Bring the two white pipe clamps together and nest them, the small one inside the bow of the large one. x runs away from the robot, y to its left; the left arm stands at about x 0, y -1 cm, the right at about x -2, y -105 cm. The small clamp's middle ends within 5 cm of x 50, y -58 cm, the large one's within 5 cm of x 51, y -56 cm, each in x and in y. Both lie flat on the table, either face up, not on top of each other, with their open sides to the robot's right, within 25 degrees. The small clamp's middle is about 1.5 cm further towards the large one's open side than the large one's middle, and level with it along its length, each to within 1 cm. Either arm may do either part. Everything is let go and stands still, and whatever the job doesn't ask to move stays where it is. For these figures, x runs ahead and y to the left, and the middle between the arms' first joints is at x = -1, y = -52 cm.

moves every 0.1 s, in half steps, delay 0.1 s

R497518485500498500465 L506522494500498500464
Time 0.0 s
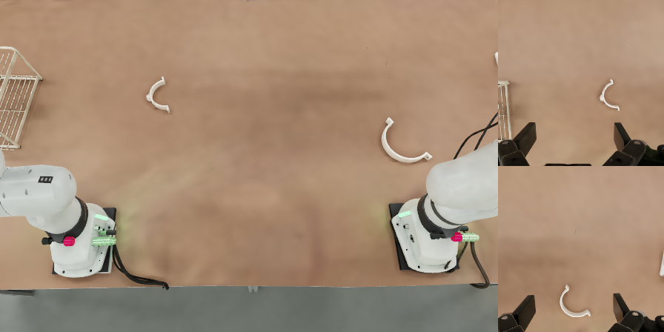C567 R639658456500600496600500505088e632609342 L384659455502600500600498496087e370608338

R493536468498494499465 L513544489500498500464
R490556450498490499465 L519568483500496500465
R484566431498486499481 L526584476502492501481
R482568418498484499500 L528588468502490501500
R486546428498486499500 L522562466502490501500
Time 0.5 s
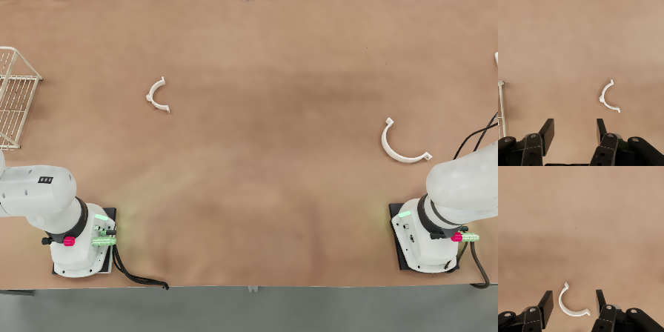C567 R637666452500600493600501508053e632608339 L386669455501600499600498497051e370608337

R487546426499486497500 L522558462502490501500
R487550426499486497500 L522558462504490500500
R487560423499484497500 L524568463504490500500
R490552434502486497500 L520558465504490500500
R491554432502484497500 L521564464503490499500
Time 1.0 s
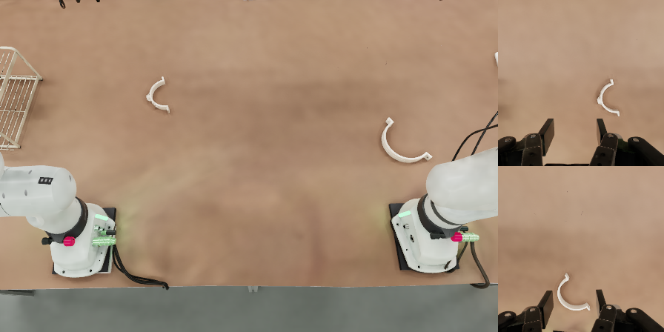C567 R634677441499599490599502515053e632606329 L390684451501600499600499500052e371607334

R491554428500484496500 L523566465503490499500
R492560422500482496500 L525574464503490499500
R492548433501484494500 L523558467503490499500
R493550432501484494500 L524560466503490499500
R492552431501484494500 L523562467504490500500
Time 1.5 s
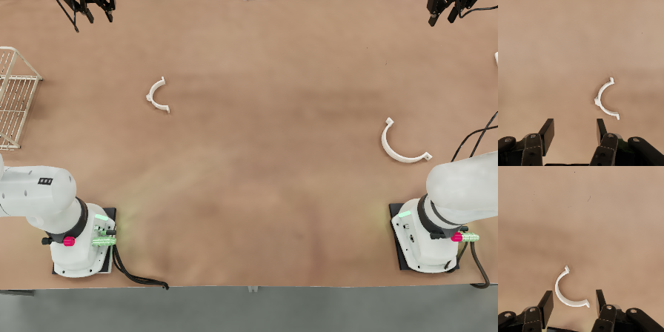C567 R632689431500599487598502522053e631605321 L394698447500600498600500504052e372606333

R492560426500482496500 L526570467504488500500
R495548437502484497500 L521558468504490500500
R494550434503484495500 L521560468503490499500
R493552432501482494500 L521564471503490499500
R492558426501482494500 L523572472503488499500
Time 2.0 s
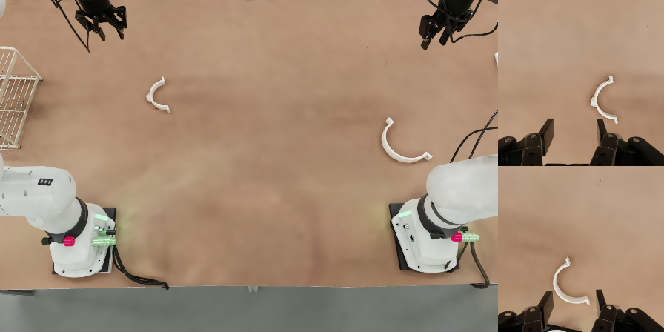C567 R630700422502599485596503529053e631604315 L398711443500600499600500508052e372606333

R493546436501484494500 L521562475502490501500
R493548436503484495500 L524568479502490501500
R494550434503482495500 L524572482502490501500
R493556429502482497500 L526582483503490502500
R496546440502484497500 L521570484502492501500
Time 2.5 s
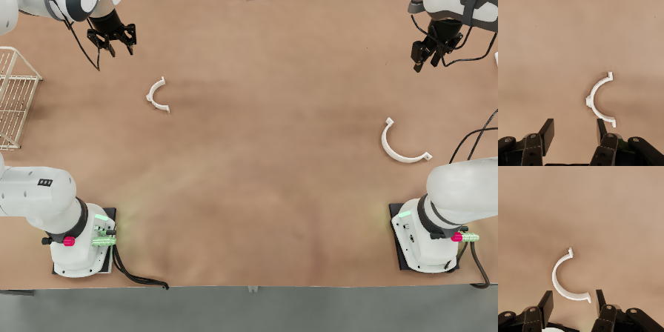C567 R627712411504598483593502536053e631604310 L402724438501600499599500513052e373607334

R495548437503484495500 L518574485502492504500
R495550437503482495500 L517576487502492504500
R492556431503482495500 L518582485502492504500
R495544441503484495500 L514568487502494504500
R496546440503484495500 L514570487502494504500
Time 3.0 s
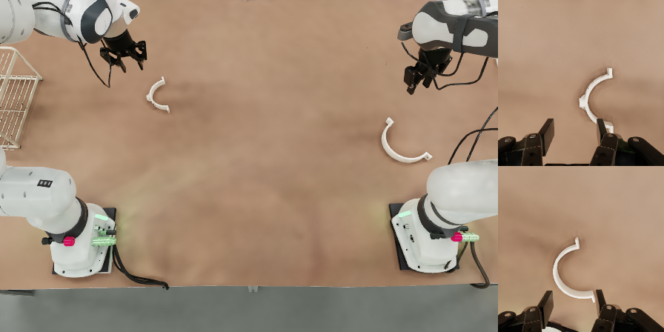C567 R625725400507598481590502544053e631605306 L406740434501600499598499517052e374609340

R494548439503482495500 L513572489502494504500
R494556434503480495500 L516578488504492505500
R495546444503484495500 L512566491502494504500
R495550444502484497500 L511556493502496504500
R495552444502482497500 L506544497
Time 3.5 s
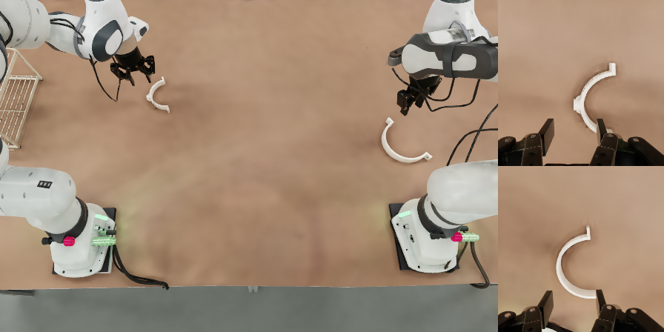C567 R623735391509597480587502549053e631605304 L409752432501600499598500520052e375612347

R493560440502480497500 L505540499502498504500
R495550449503484495500 L503530499504498505500
R496552451503484495500 L500518500
R496550459503486495500 L496508502
R497550461500486496500 L495502504
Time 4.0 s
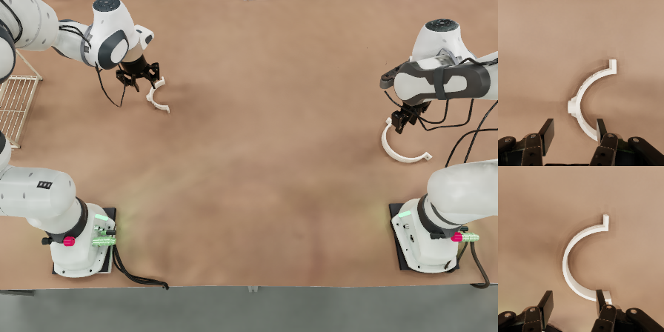C567 R621747381512597480582501557053e630605304 L410759431500600498598500521052e376614351

R497548466500488496500 L494498503
R495544472500490496500 L494498503
R498532483499492497500 L495498501
R498528487499494497500
R499524490
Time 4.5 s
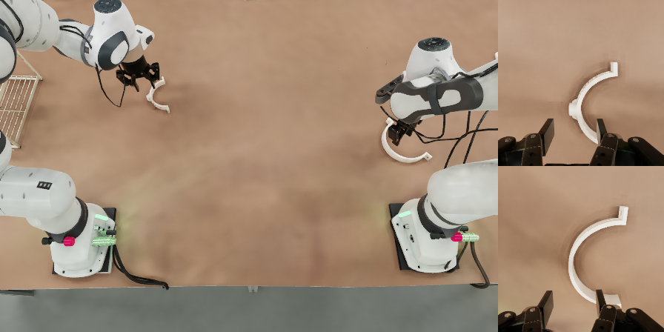C567 R620753376513597480580501560053e630605306 L410759432499600500598501521052e376614351

R497524489
R497524489
R498524487
R498524487
R497522489
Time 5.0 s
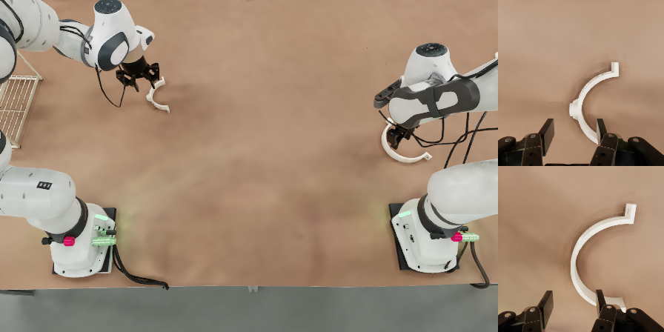C567 R620756374513597480580502561053e629604308 L410759432499600500598501521052e376614351

R498518492
R499512495
R498508496
R499506497
R498506499
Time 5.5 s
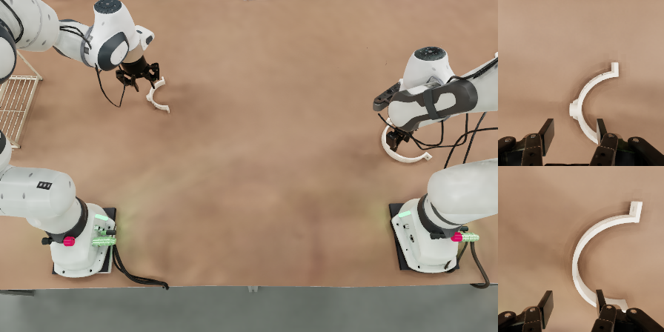C567 R620758373513597480579502561053e629604310 L410759432499600500598501521052e376614351

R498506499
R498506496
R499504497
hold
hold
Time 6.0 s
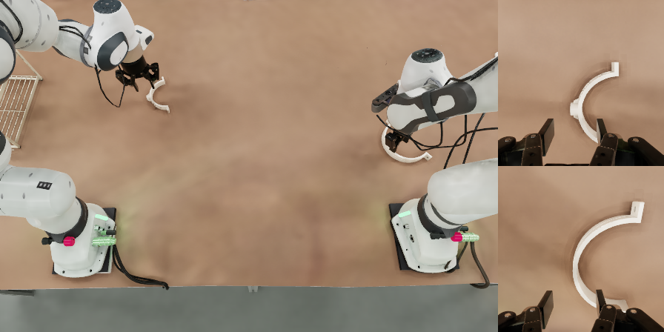C567 R620759373515597481579500561053e629604311 L410758431499600500598501521052e376614351

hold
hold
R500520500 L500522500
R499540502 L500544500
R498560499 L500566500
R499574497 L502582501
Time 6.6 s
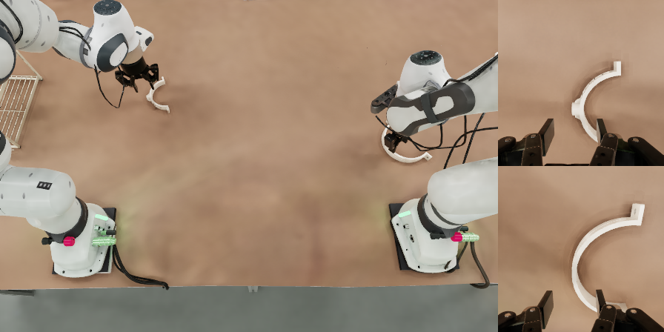C567 R619761374515597482579499562053e628604314 L409760431498600501598502521052e376614352

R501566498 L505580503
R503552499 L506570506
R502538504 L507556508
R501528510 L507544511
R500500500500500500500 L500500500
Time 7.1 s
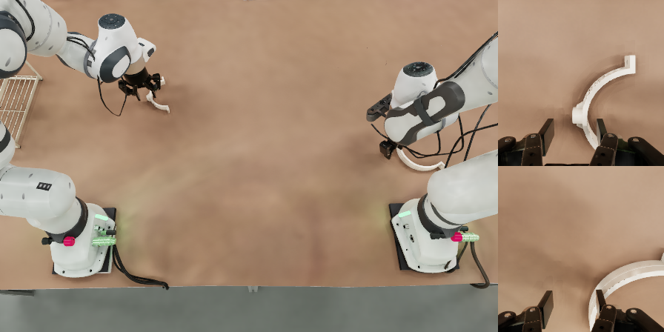C567 R619769372515597482579499562053e626605326 L408770429498600500598502521052e377618358

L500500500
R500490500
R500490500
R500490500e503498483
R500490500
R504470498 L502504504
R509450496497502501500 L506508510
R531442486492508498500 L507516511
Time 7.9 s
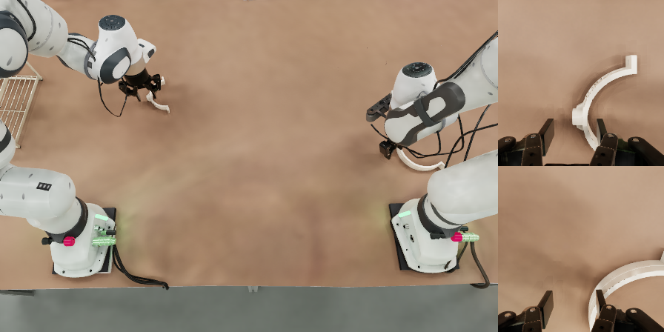C567 R619769372517597481579499562053e627605325 L408770429498600500598502521052e377618358

R551438476490514494500 L508524514500502500500
R559462474487516495500 L508524514
R563490474487518495500 L508524514
R546512480489514498500 L510522515
R534524485493508500500 L510520515
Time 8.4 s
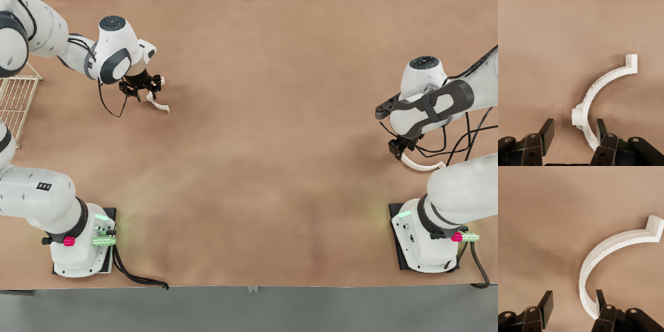C567 R627765368519595474583498556053e628605320 L408771429498600500598502520052e377619359

R518530489495504501500 L508516514
R510532494 L506512513
R508530498 L502506508
R507528500 L500500504
R508518502
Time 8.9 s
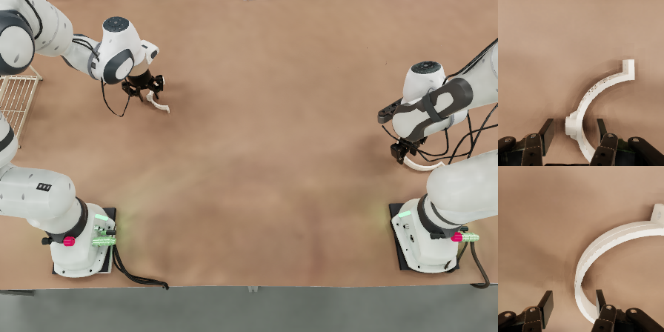C567 R629769366519594472584500554053e628605326 L409774431498600500598502520052e378621361

R510510503 L499494497
R510504506 L498494496
R511500509 L498494496
R510498510 L498494496
R510498510 L498494496
R509498508499502502460 L498494496500500500460
